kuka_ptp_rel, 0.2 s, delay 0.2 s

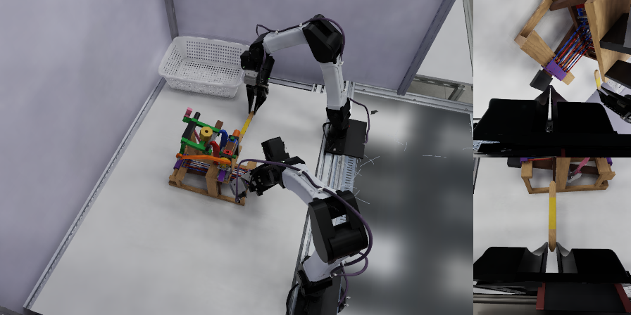R joints -16 111 76 -75 -59 -112, 327 -260 89, 8 87 -48, 100 -9 0, 15. L joints -55 87 54 -29 -20 -99, 233 19 90, 54 -17 -82, 61 -59 53, 0. Camera 126 621 1074, 16 -55 -82, -96 -28 -1

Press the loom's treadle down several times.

R: PTP_REL {A1 1.22, A2 -0.30, A3 -0.21, A4 1.20, A5 0.00, A6 1.29}
R: GRIP(0.0)
